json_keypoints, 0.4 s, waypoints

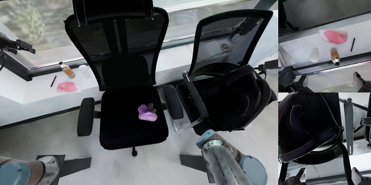R 375 -572 600, 48 -2 -88, 0 100 -2, 88. L 570 560 526, 42 3 -91, -3 100 2, 88. Camera 88 -30 950, 47 -2 -88, -3 -100 0
{"right": {"points": [317.4, -569.2, 705.6, 374.8, -625.7, 601.6, 375.2, -518.2, 599.1]}, "left": {"points": [519.6, 556.7, 634.3, 568.7, 613.8, 526.5, 571.4, 506.2, 524.5]}}

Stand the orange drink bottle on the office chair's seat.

{"left": {"points": [664.5, 595.9, 495.1, 707.3, 652.6, 384.4, 711.6, 545.1, 383.3]}}
